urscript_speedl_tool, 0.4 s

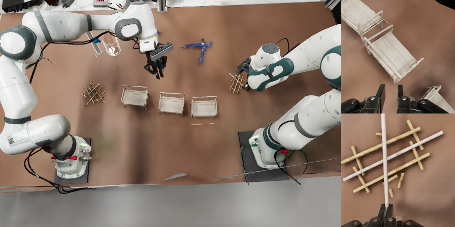R 457 1106 555, 6 100 -7, 74 0 67, 4. L -55 944 549, 21 85 -48, -74 -18 -65, 20. Camera 1145, 0 94 34, 100 0 0

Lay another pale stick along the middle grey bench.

speedl(in_tool([0.043, -0.126, -0.130, -0.06, 0.01, 0.01]), a=5) # right
rq_move(255) # right
speedl(in_tool([0.000, 0.000, 0.000, 0.00, 0.00, 0.00]), a=5) # left
rq_move(196) # left
